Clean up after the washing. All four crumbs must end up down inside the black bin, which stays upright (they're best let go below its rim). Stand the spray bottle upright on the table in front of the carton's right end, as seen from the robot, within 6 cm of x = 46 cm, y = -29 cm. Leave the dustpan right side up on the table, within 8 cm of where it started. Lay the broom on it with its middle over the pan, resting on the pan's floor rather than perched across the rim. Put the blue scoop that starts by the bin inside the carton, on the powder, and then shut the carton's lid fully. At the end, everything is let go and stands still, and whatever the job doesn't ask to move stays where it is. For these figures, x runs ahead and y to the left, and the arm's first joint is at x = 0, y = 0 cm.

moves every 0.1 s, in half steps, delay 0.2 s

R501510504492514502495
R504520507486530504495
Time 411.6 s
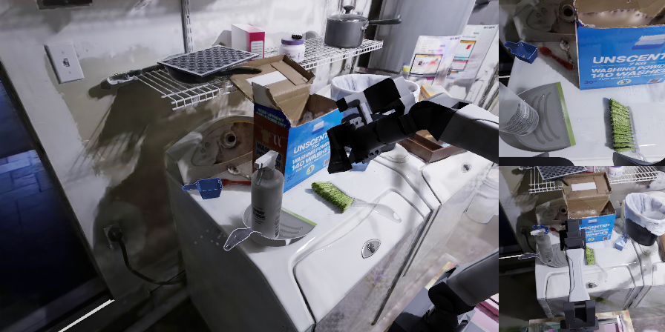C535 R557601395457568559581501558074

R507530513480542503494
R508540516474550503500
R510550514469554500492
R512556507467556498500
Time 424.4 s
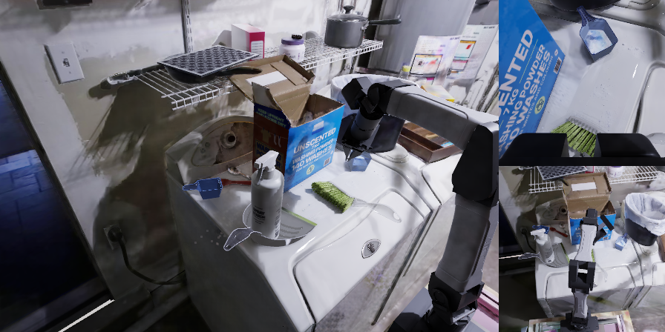C535 R577614427513580558588517456002

R575384536555474473498
R571384535555472473498
R566382532553472474498
R560382534554470476498
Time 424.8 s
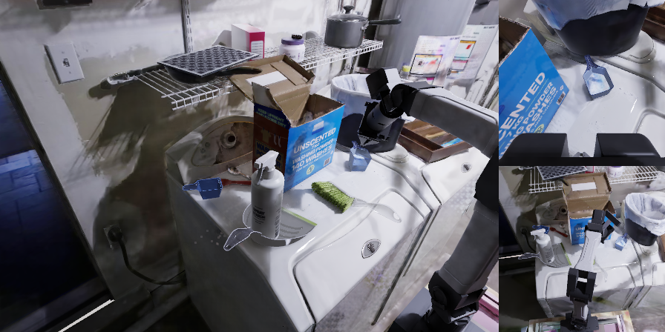C535 R589603434514563576594515470002

R554380534554468476498
R554380542554468476498
R554378550554468476498
R546386556550472479498
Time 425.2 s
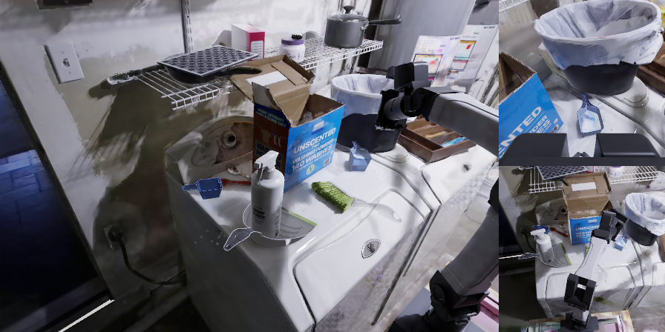C535 R600593442511544589598510483002

R534398559544476480498
R525416564537478482498
R510440547526482487498
R511438551522488490498
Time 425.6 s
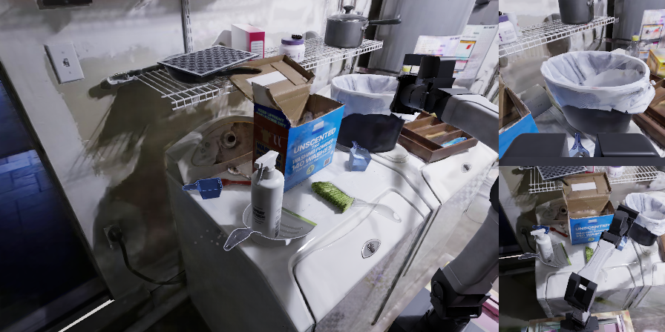C535 R609583452505524597600505494002

R512428555523492492498
R517420572525496493498
R515430550521498494498
R517442549517500495498
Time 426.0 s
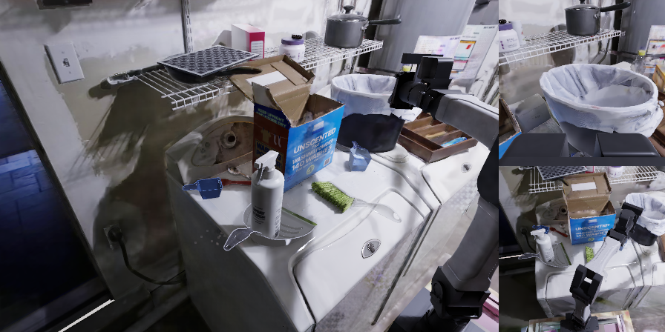C535 R612581464502516599600502497002

R516444556515500496498
R521438573518502497498
R517446551514502498498
R516454547512502497498
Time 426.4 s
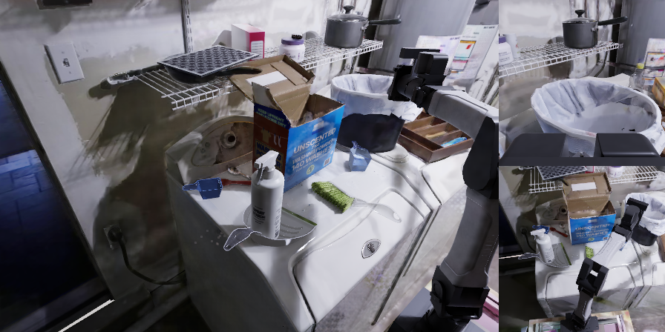C535 R615578475504510599600501496002

R518454553512504497498
R521448567514504498498
R517460543510504497498
R516484531501504498498
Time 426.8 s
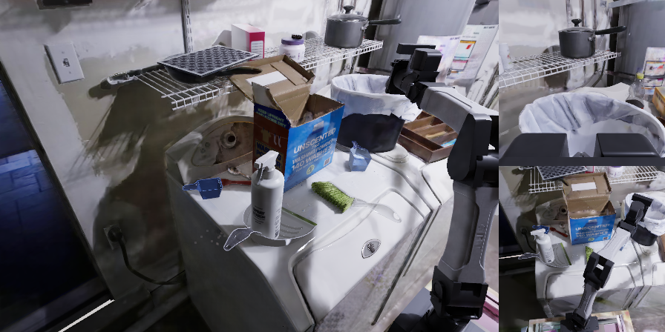C535 R617576488505503600600501495002

R514496521496504499498
R512496524
R512502513494504500498
R512510505489504499498
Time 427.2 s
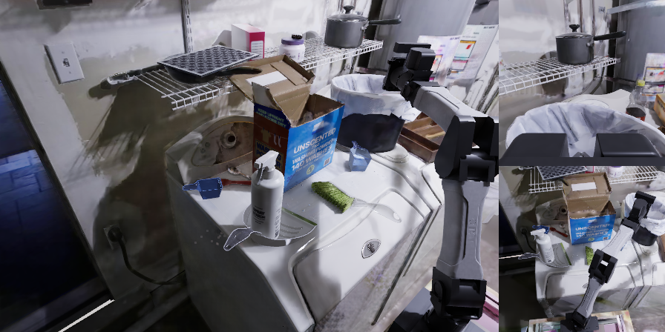C535 R618577494505501600600501495002

R510510499487504499498
R510506497489504499498
R509504496489504499498
R509504496489504499498
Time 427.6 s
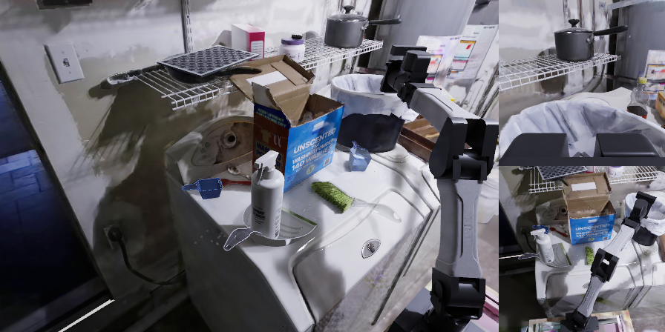C535 R618581497505504600600501494002

R509504496489504499498
R507506496489502499498
R508502492492502500498
R508498490492502500498
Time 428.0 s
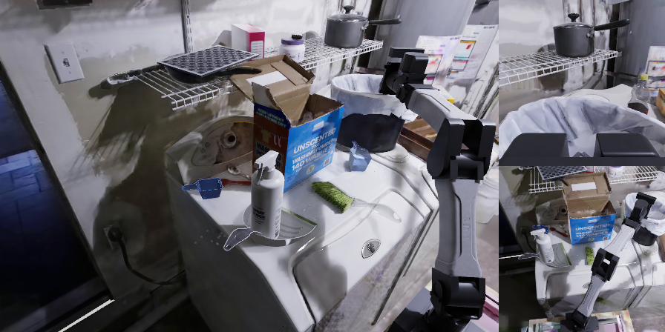C535 R618583498505506600600501494002

R509492487494504500498
R507492488494504500498
R507492488494504500498
R507492488494504500498
R507490488494502500498
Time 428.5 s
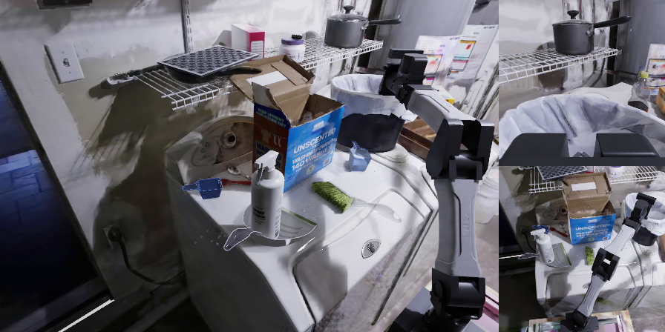C535 R619584498506507600600501494002

R506490490
R506492492
R503496495
hold
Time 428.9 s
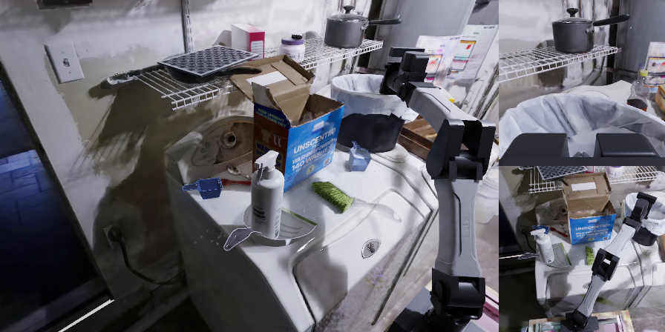C535 R619583497506509599600501494002

R501496498
R502492499
R500492500
R500490500
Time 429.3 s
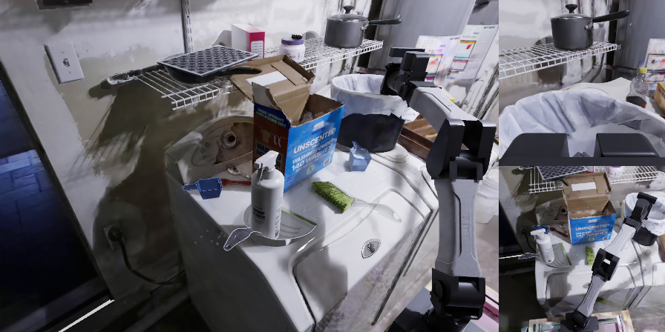C535 R619584497506510599600501493002

R500492500
R500492500
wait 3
R500498500502500499516
R500498500502500499516
R500498500502500499514
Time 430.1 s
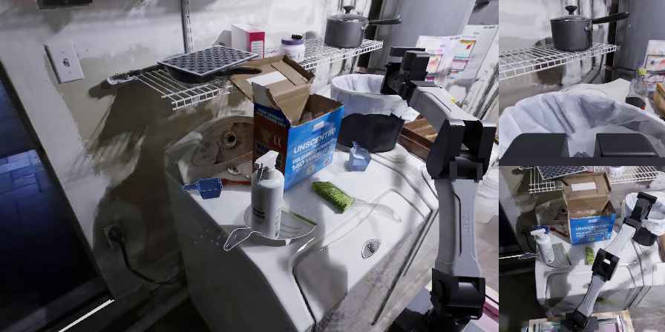C535 R619583497506510599600501493012

hold
hold
hold
hold
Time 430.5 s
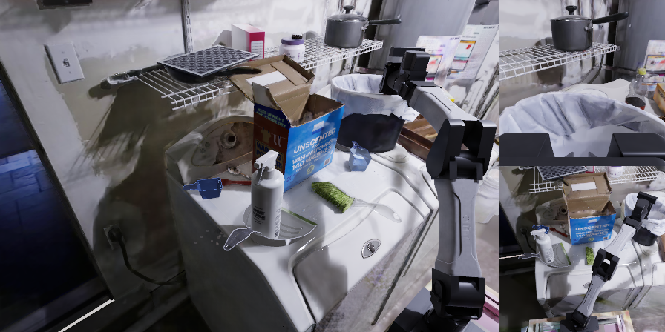C535 R619583497506510599600501493016

hold
hold
hold
hold
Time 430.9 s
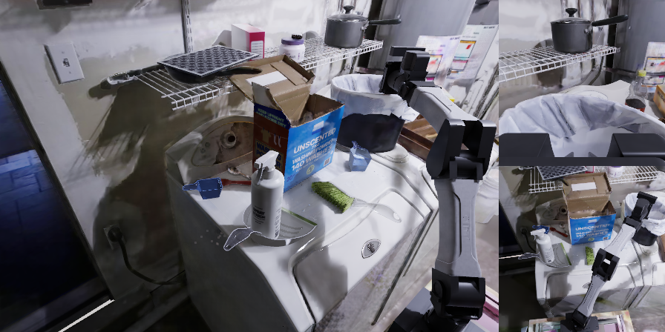C535 R619583497506509599600501493016

R499496498
R499494498
R499494498
R499494498
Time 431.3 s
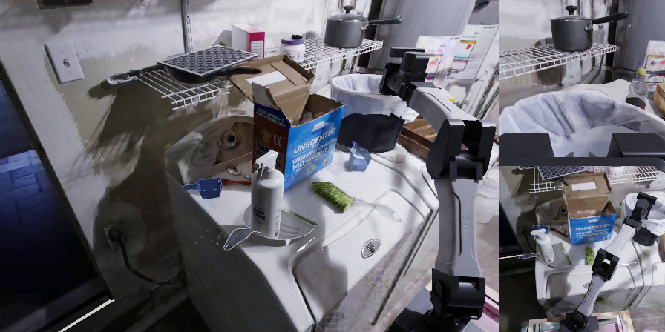C535 R620584497507510599600501493016

R499494498
R499494498
R499494498
R499494498
R499496498
R499496498
R496460478508500500500
R496426460514500498500
R489424435514498498500
R483424420512496499500
R478446415508496500500
R473474418504494499500
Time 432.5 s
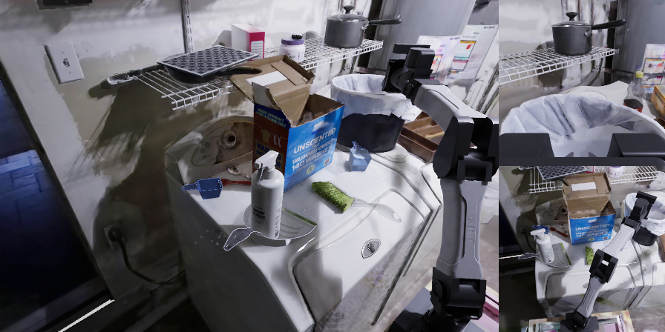C535 R619575486507507600600500493016

R472504423496492501500
R468524426492490500500
R469524450492490500500
R464522447490490503500
